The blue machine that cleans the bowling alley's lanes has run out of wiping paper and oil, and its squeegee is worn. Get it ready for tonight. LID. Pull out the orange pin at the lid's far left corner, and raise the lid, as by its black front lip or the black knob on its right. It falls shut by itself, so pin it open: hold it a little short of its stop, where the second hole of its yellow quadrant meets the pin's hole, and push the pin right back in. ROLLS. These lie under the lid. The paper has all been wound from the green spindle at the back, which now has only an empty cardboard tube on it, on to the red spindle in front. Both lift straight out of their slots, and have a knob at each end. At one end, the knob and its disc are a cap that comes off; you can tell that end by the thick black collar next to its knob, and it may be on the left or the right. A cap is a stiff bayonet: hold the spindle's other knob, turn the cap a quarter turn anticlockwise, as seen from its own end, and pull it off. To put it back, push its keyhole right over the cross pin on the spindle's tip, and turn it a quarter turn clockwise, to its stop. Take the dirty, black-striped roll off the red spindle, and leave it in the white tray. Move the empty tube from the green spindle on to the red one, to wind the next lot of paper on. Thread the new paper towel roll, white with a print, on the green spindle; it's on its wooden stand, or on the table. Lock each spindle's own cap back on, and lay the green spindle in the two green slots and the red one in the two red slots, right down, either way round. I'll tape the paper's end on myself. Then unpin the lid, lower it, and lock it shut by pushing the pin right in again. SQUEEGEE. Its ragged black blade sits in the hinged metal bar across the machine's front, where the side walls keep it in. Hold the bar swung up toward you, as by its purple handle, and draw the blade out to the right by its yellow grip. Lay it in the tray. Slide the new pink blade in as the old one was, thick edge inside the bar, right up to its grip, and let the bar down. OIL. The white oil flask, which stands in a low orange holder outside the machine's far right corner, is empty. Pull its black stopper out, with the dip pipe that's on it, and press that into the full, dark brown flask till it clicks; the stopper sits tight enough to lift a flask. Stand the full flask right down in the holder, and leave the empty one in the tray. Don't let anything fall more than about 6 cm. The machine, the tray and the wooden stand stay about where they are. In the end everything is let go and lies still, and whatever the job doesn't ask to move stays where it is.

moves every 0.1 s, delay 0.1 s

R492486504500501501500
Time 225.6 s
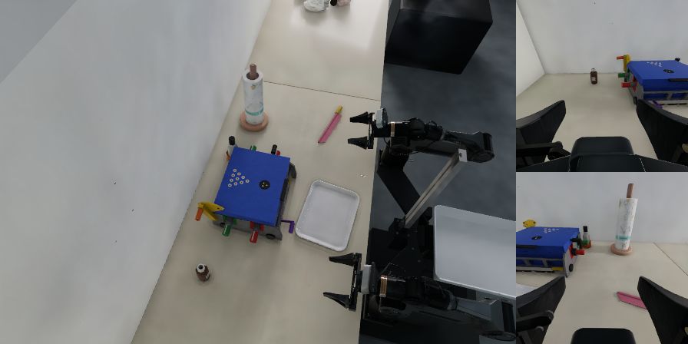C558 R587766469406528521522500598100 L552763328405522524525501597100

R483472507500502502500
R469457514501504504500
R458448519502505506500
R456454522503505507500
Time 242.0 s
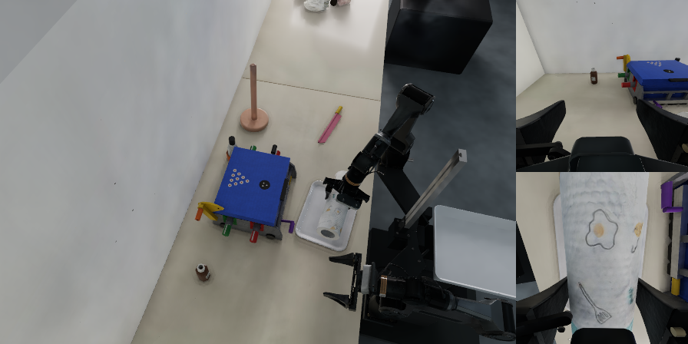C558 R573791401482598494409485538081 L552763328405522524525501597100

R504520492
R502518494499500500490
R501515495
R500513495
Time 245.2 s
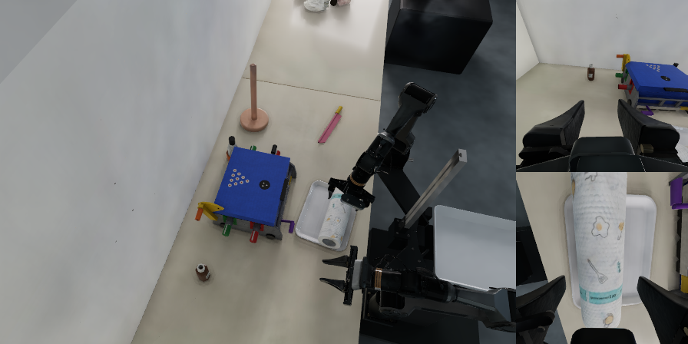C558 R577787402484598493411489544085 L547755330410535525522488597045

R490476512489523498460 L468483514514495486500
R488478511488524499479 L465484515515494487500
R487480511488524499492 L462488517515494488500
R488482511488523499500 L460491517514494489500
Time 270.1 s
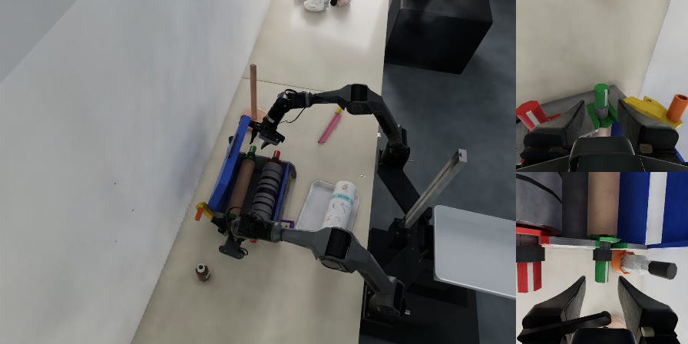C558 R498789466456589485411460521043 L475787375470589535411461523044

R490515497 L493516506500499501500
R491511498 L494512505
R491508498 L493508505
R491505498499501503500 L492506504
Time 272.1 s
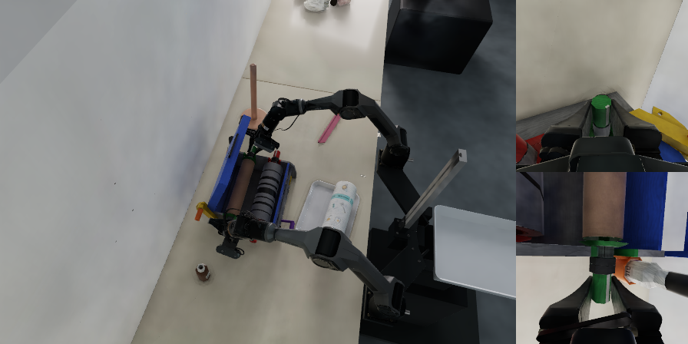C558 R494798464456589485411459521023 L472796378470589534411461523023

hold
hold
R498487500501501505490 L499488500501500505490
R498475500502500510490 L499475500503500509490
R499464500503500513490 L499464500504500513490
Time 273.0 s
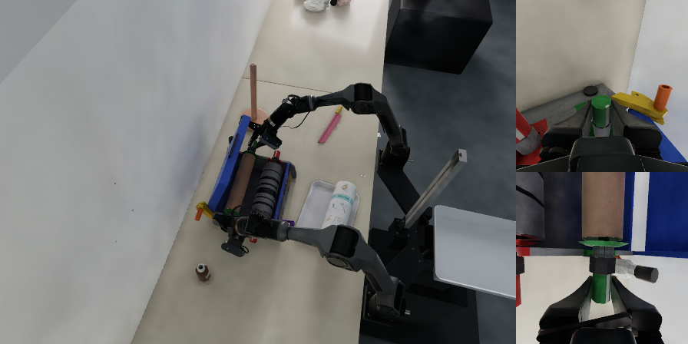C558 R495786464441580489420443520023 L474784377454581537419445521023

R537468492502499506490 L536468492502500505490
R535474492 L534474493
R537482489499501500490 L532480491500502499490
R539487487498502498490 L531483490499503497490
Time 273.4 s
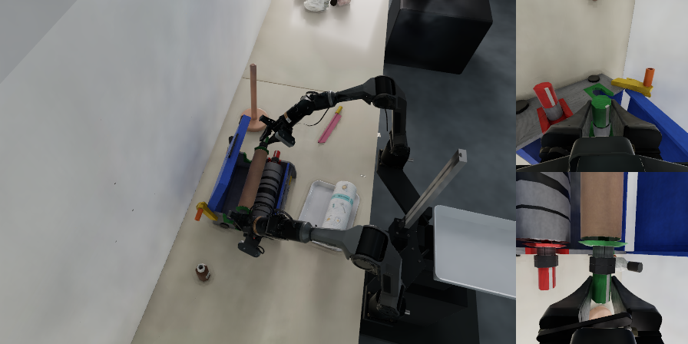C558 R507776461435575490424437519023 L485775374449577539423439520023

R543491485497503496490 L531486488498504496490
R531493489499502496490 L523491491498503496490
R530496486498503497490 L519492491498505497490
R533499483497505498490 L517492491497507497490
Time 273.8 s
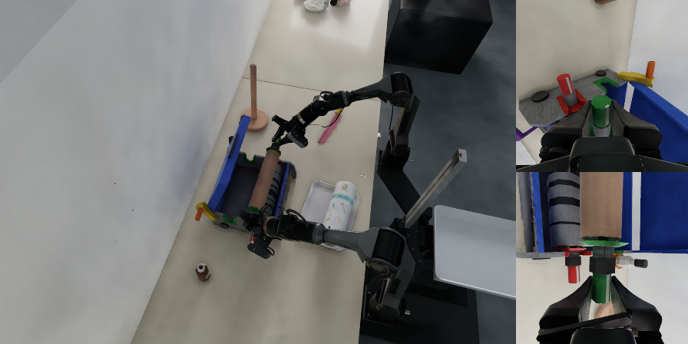C558 R518773457436577491424439524023 L493771371452578539423441524023

R540501479496506498490 L518491489496509497490
R529500484498504499490 L515493493498507497490
R528500483498505500490 L513493493498507498490
R531501481498506501490 L512493493498508498490
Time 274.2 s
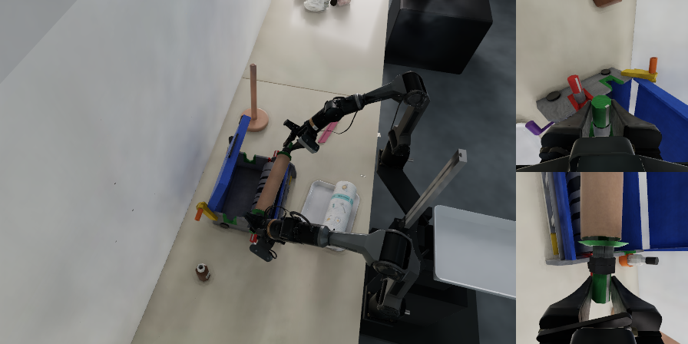C558 R529774451437577493425442533023 L497769368455581539425443533023

R536502477497508501490 L513492493498510498490
R527500483498506501490 L511493495499508498490
R526500483498506501490 L511493496499508498490
R528501482498507501490 L511492495499509498490
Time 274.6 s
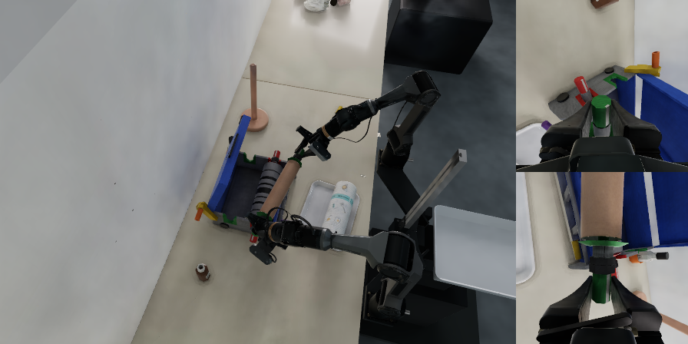C558 R539776445437578496428444541023 L499768366459582540429444542023

R533502479498508501490 L512491494498510498490
R525500484499507502490 L510491496499508499490
R524500485499507502490 L510490498499508499490
R526500483499509502490 L511489498499509499490
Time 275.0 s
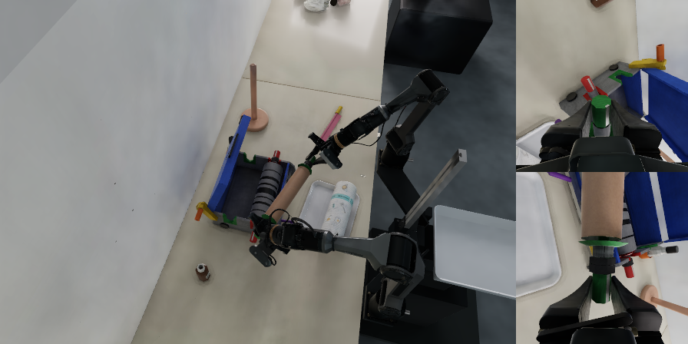C558 R549778438437578499432446549023 L501767363463584540433446551023

R531500480498510502490 L512488497498510499490
R522498486499507503490 L510488498499508499490
R521498486499507503490 L510487499499508500490
R523499483499508503490 L511488498499509500490
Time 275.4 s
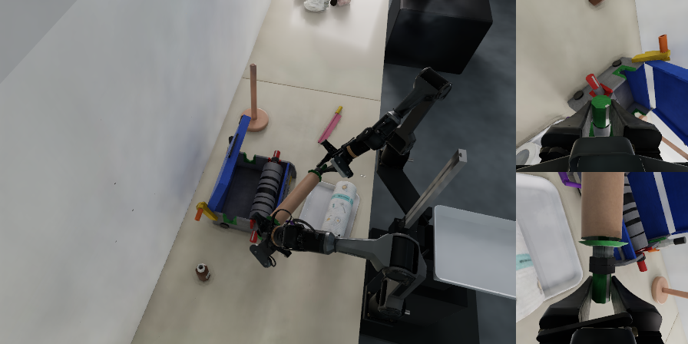C558 R558780432437578502437448558023 L504766362467585540438448559023

R525499482499510503490 L512488497499510500490
R519498486500508503490 L510488498499508499490
R514497490501507503490 L509489499500507499490
R511498492502506503490 L508490500500505499490
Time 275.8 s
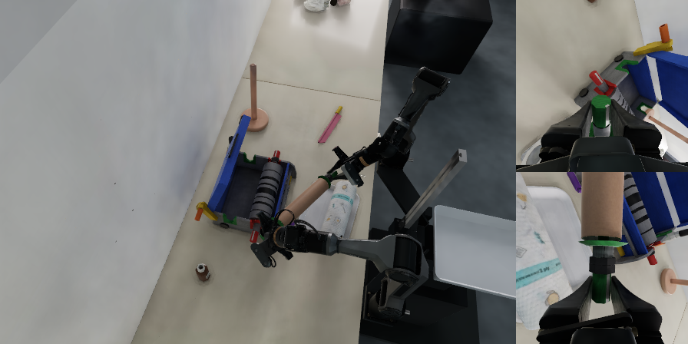C558 R568781424437578505444450566023 L507765361471586541445450567023

R509498493502505503490 L508490499500505500490
R505497495502504503490 L507489499500504500490
R503496496503503503490 L506490499501503500490
R501495498503503503490 L505491499501502499490
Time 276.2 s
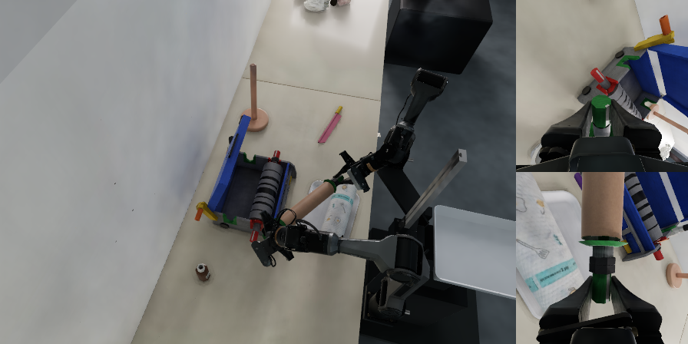C558 R572782421437578506446451569023 L508764361472587541449451570023

R498495500503502503490 L504491499
R496495502503501503490 L503492499
R494495503503501503490 L503492500
R494495503504501503531 L503492500
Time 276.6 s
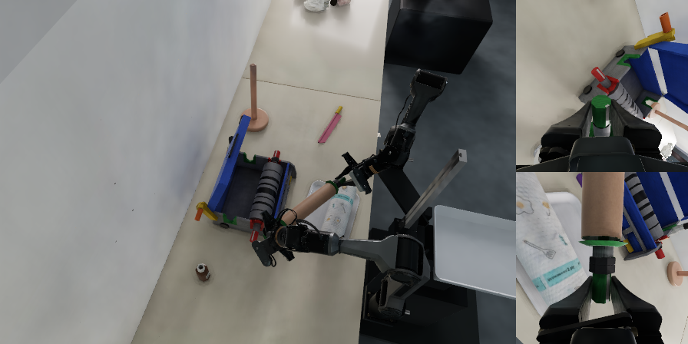C558 R573782419437577506447452570023 L509764360473587541450451571023

R494495504504501503531 L502492500
R494495505504501503525 L501494501
R495496506504501502506 L501496501
R496497505503501502500
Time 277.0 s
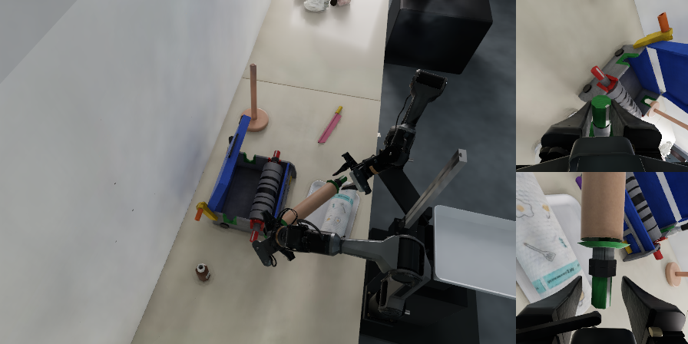C558 R573781419436576507448450570053 L509762360473587542450451571023

R498499503
R499500502
R499500500495498495500 L499500500503500503490
R500500499489497490500 L498500501506501506490
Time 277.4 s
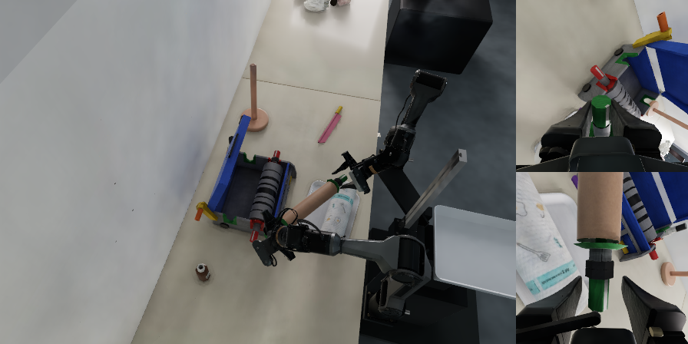C558 R572780420435576509449448569053 L509762360473587542449450570023

R501500496484495487500 L498500501508502509490
R502498492482494486500 L497502500509503510490
R502497491481494487500 L497502500509503510490
R501496491481494487500 L497502500509502510490
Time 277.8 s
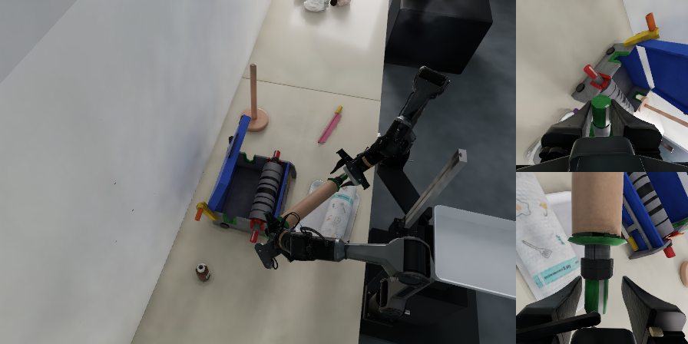C558 R572782422447585498441465573053 L509761361468580551455440566023

R501496492481494487500 L498502500508502510490
R501496493482494488500 L498502500508502510490
R501495492481494488500 L498502500508502510490
R500493492481495489500 L498503500509502510490
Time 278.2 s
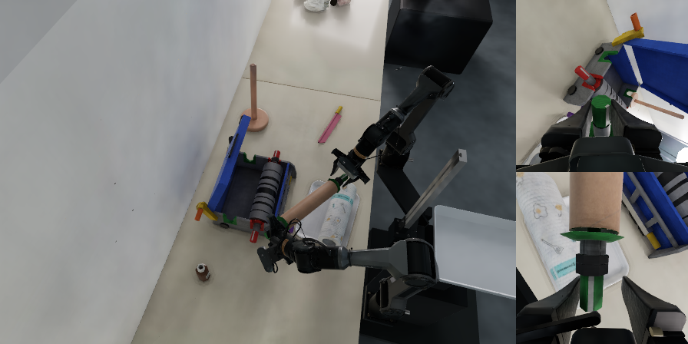C558 R573783421464591480433490574053 L509761361462570560464429560023

R500494492481495488500 L499503500509502509490
R501496493482495487500 L500503500509503509490
R501497494482495487500 L501503500509503509490
R501497494482495487500 L501503501509503509490
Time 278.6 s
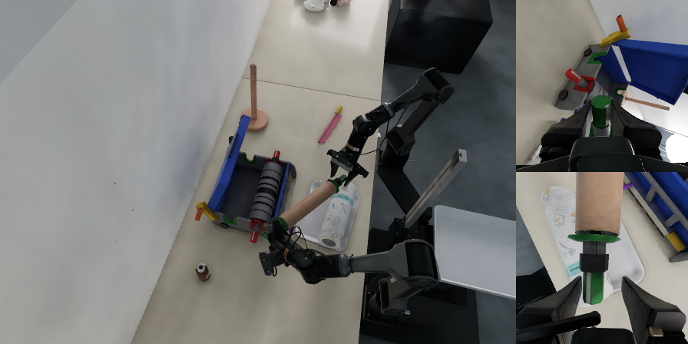C558 R574782420479590461430514570053 L508761361456559568474419553023

R501496494482495487500 L503503503509503508490
R501495495482495487500 L504504503510504507490
R500495495487497492500 L504506503507503504490
R499496496492499497500 L504507503504503501490
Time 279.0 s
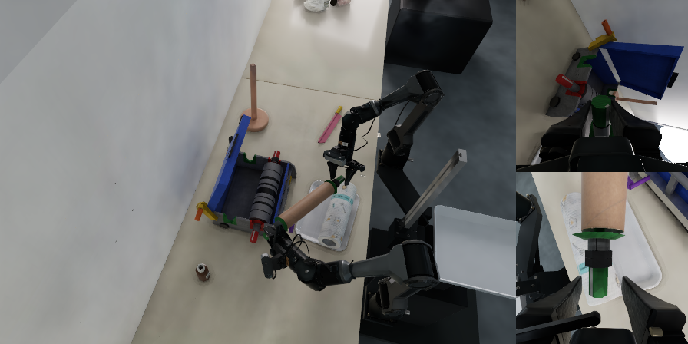C558 R575782419495584446431537563053 L508760360451547574484412546023

R498496497496500500500 L505507503502502498490
R497497498 L505508503501502497490
R497497498 L505508503501501497490
R497497498 L505508503501501497490
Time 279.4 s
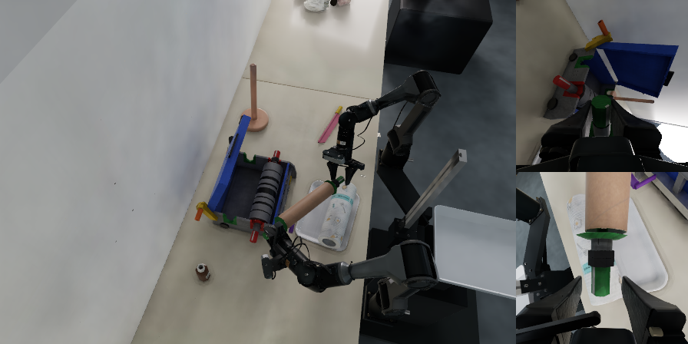C558 R575782419498582443431541560053 L508760360451545575487411544023

R498498498 L504507502501501497490
R499499499 L503504502
L502502502
hold
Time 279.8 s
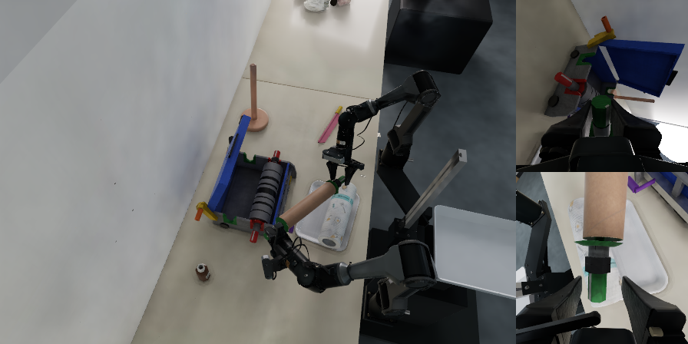C558 R574781418497581441431541560053 L509761361453545576485411544023

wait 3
R502500498501501500500
R503500496501502501500
R503500495
R504501496500503500500
R503500497
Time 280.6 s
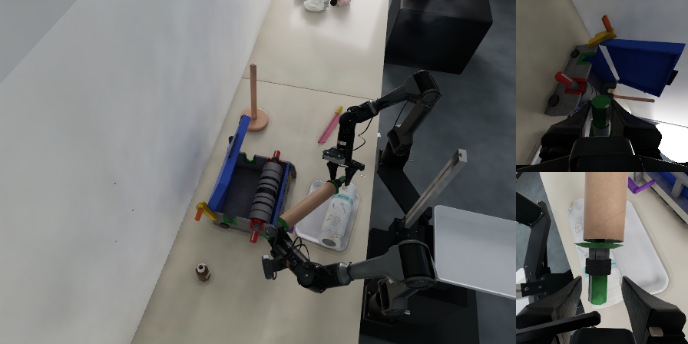C558 R575781417496581442432541561053 L509761361453545576485411544023

R502500498
R502500499500501501460
R502500499501501501460
R502500499501501501460
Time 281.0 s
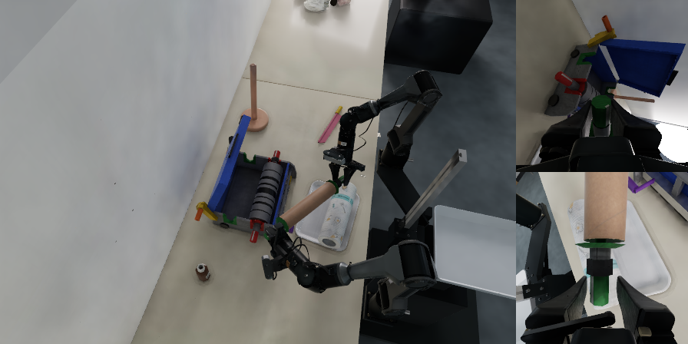C558 R575781417495581441433541562023 L509761361453545576484411543023

R501500500500501500477
R501500500500500500477
R500500500500500500477
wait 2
R500500500503500502490 L500500500498500499490
R500500501505501504490 L500500500497499498490
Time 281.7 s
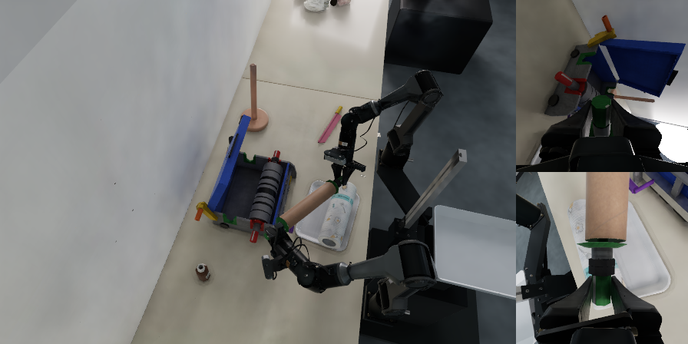C558 R575781417495581442433540562023 L509762361453546576484411544023

R499500502509502508490 L499500499494498496490
R497500502512503511490 L498498499492498495490
R496500502514504514490 L497496499490497494490
R495500503516505516490 L497495498489496493490
